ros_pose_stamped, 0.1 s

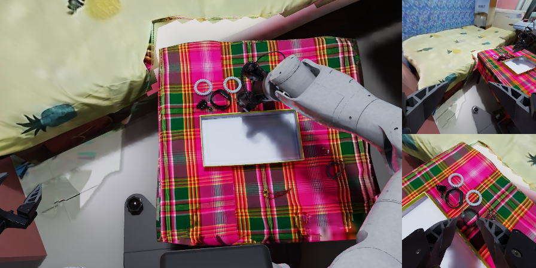R 497 -157 86, 28 29 -91, 73 -69 1, 42. L 256 403 261, 75 -33 -57, -38 -92 3, 79. Camera 86 14 1169, 27 -2 -96, -8 -100 0
right_pose: {position: {x: 0.4968, y: -0.1573, z: 0.0857}, orientation: {x: -0.898, y: -0.388, z: -0.192, w: 0.077}}
right_gripper: {position: 0.0417}
left_pose: {position: {x: 0.2563, y: 0.4032, z: 0.2611}, orientation: {x: 0.870, y: -0.166, z: 0.452, w: 0.104}}
left_gripper: {position: 0.0788}

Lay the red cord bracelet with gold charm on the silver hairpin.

right_pose: {position: {x: 0.4835, y: -0.1711, z: 0.0835}, orientation: {x: -0.879, y: -0.432, z: -0.192, w: 0.061}}
right_gripper: {position: 0.0425}
